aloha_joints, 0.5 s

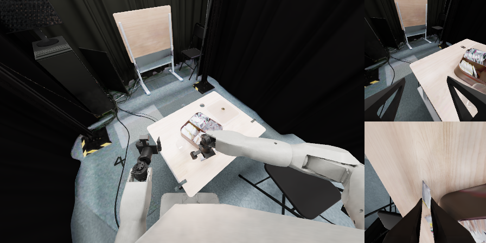R joints -48 -42 88 106 24 -43 78, 385 -93 40, -14 -6 -99, 91 40 -15, 18. L joints -30 3 3 -126 5 27 -1, 449 249 171, 93 1 -36, 2 -100 2, 89. Torso joints -380. Base. Camera 160 58 771, 57 0 -82, 0 -100 -1
[-0.531, 0.055, 0.051, -2.203, 0.093, 0.466, -0.015, 0.99, -0.846, -0.736, 1.528, 1.845, 0.415, -0.743, 1.361, 0.20, -0.380, 0.000, 0.000, 0.000]

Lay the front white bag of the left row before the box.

[-0.531, 0.055, 0.051, -2.203, 0.093, 0.466, -0.015, 0.99, -0.849, -0.737, 1.523, 1.847, 0.414, -0.737, 1.365, 0.20, -0.380, 0.000, 0.000, 0.000]
